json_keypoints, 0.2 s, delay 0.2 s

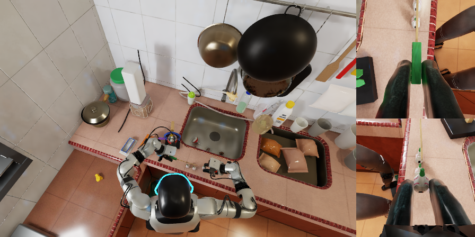R 229 -176 88, 26 75 -60, 95 -30 4, 17. L 289 17 96, -12 -55 -83, -96 28 -5, 10. Camera -105 -2 1131, 54 -2 -84, -1 -100 2
{"right": {"points": [197.5, -266.5, 160.8, 211.3, -170.7, 87.5, 246.5, -181.7, 89.1]}, "left": {"points": [303.6, 82.9, 195.6, 274.5, 21.4, 95.5, 303.6, 12.9, 97.0]}}

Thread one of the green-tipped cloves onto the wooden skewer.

{"right": {"points": [198.3, -267.8, 163.1, 220.9, -174.3, 90.6, 239.9, -180.3, 91.6]}, "left": {"points": [303.4, 82.7, 195.6, 279.4, 19.8, 95.8, 298.6, 14.2, 96.7]}}
